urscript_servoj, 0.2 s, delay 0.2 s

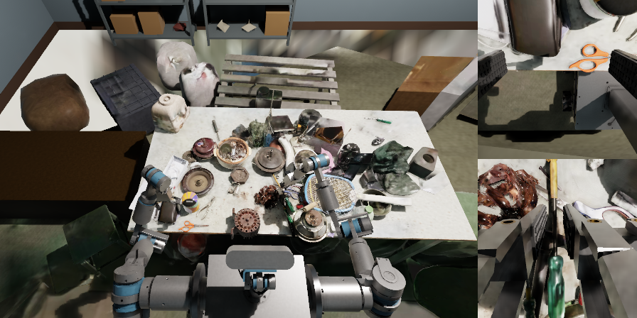R joints 153 -82 -116 -59 34 101 0, 586 -195 59, 21 15 -97, 36 -93 -7, 17. L joints -123 -80 110 -116 -31 140 -37, 417 395 148, 1 0 -100, -1 -100 0, 93. Camera -113 42 1372, 56 1 -83, 1 -100 -1
servoj([2.6771, -1.4293, -2.0313, -1.0219, 0.6020, 1.7663, 0.0018]) # right
rq_move(209) # right
servoj([-2.1430, -1.3929, 1.9265, -2.0218, -0.5386, 2.4461, -0.6397]) # left
rq_move(1) # left

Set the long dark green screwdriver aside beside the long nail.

servoj([2.6566, -1.4329, -2.0336, -1.0064, 0.5924, 1.7343, -0.0060]) # right
rq_move(211) # right
